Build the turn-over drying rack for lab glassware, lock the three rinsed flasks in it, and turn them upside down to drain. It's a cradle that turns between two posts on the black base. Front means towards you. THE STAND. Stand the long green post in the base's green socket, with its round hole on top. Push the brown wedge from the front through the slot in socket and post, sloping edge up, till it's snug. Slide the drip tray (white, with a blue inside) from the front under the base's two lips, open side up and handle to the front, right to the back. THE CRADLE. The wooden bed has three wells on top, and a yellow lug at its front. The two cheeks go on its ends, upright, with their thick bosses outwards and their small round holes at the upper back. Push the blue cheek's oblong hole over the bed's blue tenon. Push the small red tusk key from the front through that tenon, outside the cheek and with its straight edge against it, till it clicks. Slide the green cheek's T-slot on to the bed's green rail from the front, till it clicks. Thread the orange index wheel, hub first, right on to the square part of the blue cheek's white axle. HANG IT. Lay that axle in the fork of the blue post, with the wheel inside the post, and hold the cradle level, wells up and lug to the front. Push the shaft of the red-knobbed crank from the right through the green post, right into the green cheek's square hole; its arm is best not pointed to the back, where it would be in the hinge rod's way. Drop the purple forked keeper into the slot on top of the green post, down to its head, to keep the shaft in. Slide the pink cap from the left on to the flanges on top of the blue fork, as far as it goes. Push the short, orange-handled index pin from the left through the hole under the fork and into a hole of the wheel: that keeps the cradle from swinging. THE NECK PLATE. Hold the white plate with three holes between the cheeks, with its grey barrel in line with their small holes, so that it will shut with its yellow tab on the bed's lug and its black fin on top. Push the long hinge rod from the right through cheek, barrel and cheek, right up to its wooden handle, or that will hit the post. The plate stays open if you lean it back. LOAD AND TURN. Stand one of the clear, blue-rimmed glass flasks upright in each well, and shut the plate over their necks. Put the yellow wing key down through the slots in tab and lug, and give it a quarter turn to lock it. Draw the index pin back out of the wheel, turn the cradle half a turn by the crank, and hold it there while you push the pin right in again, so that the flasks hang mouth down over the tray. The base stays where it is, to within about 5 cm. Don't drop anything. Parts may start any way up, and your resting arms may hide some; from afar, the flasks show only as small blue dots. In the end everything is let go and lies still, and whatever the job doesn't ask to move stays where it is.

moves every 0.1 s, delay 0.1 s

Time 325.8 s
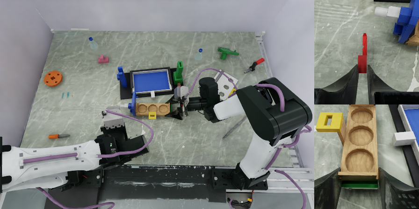C567 R511676320403525501501499600052 L465669298483554582598505517013

L528496492509517495490
L519497507507508496490
L515499515505504497490
L513497518504501497490
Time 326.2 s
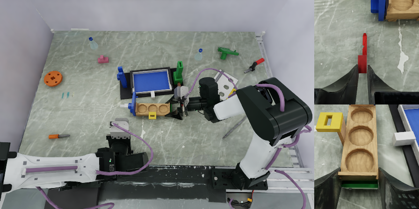C567 R511676320403525501501499600052 L471673293498553585600503500013

L511497518504500498490
L512495512503501497490
L511493507503501497490
L508493504502501497490
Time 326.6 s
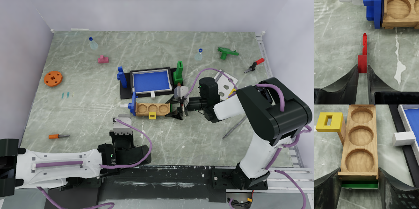C567 R511676320403525501501499600052 L473674297498551586600503500013

L506493503502501498490
L505493503
L504493503
L504493503503500498490
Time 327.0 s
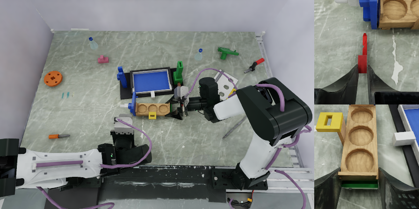C567 R511676320403525501501499600052 L474674297499552586600503499013

L503493503503500498490
L503493503502500498490
L503493502
L504492503
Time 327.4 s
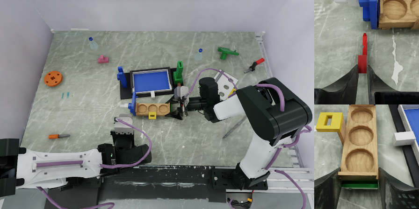C567 R511676320403525501501499600052 L474674297500552586600503499013

L504492502503500498490
L504492502503499498490
L504492503503499498490
L504492503503499498490
L504492503503500498490
L504492503503500498490
L504492503503499498490
L504492502503499498490
L504492502503499498490
L504491503503499498490
L504491503503500498490
L504491503503500498490
L504491503503499498490
L504491502503499498490
L504491502503499498490
L504491503503500498490
L504491503503500498490
L504491503503499498490
L504491503503499498490
L504491502503499498490
L504491503503499498490
L504491503503500498490
L504491503503500498490
L504491503503499498490
L504491503503499498490
L504491502503499498490
L504491503503499498490
L504491503503499498490
L504491503503500498490
L504491503503499498490
L504491503503499498490
L504491503503499498490
L504491502503499498490
L504491503503499498490
L504491503503499498490
L504491503503499498490
L504491502503500498490
L504491503503500498490
L504491503503499498490
L504491503503499498490
L504491502503499498490
L504491502503500498490
L504491503503500498490
L504491503503499498490
L504495504502500499490
L503499506501500499490
L503499506
L504499508
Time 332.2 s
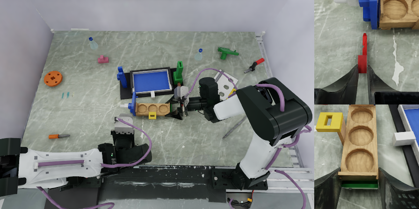C567 R511676320403525501501499600052 L474675298499552586600503499013

L506498508
L506498509502500498490
L507498509503500498490
L508497509503501497490
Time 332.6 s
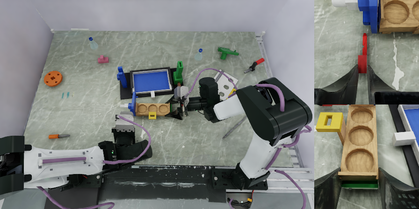C567 R511676320403525501501499600052 L474675300498552586600503500013

L508497510503501497490
L506496508503500497490
L505496505502500498490
L505496503
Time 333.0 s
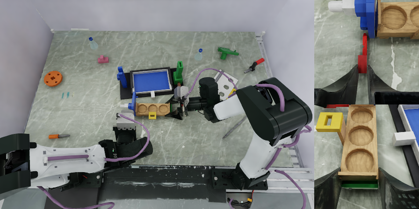C567 R511676320403525501501499600052 L475676302499551586600502500013

L504496502
L504496502
L504496502
L504495502
L504495502
L504495502
L504495502
L504495502
L504495502
L504496502
L503496502
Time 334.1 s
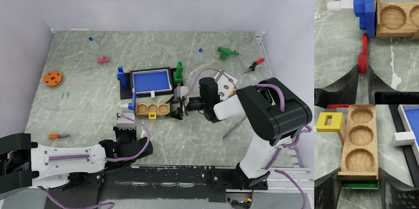C567 R511676320403525501501499600052 L475676302499550586600502500013

L503496502
L502496501
L502497501
L502497501
L502497501
L502497501
L502497501
L502497501
L502497501
L502497501
L502497501
L502497501
L502497501
L502497501
L501497501
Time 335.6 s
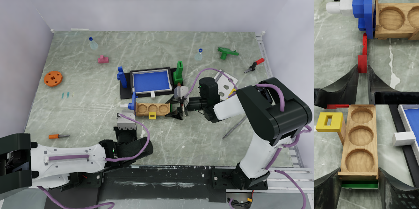C567 R511676320403525501501499600052 L476675302500550587600501500013

L501498501
hold
hold
hold
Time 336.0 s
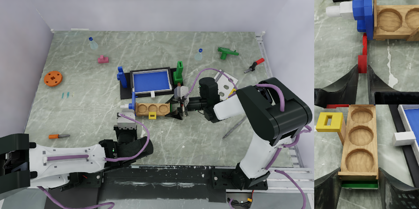C567 R511676320403525501501499600052 L476675303500550587600500500013

hold
L500500502500499499490
L502500504499499499490
L502500503
L502501503
L501502501
L501502500
L501502500
L501502500
L501502500
L501503500
L501502500
L501503500
L501503500
L501503500
L501503500
L501503499
L501503499
L501503499
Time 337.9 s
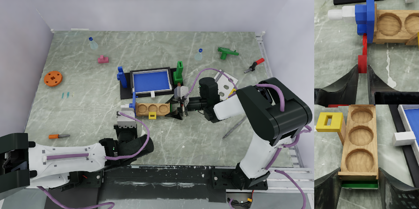C567 R511676320403525501501499600052 L477674304499549587600499501013

L501503499
L501503499
L501503499
L501503499
L501502499
L501502499
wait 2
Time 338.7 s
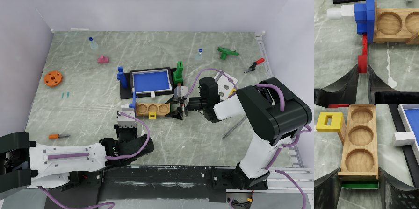C567 R511676320403525501501499600052 L477675304499550587600500501013

L501501500
L502501501498500499490
hold
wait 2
L502500499
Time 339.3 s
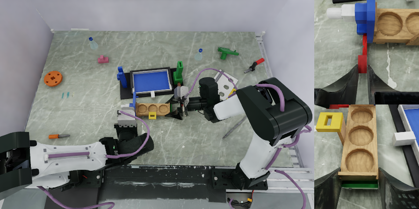C567 R511676320403525501501499600052 L477675304499551586600499501013

hold
hold
hold
hold
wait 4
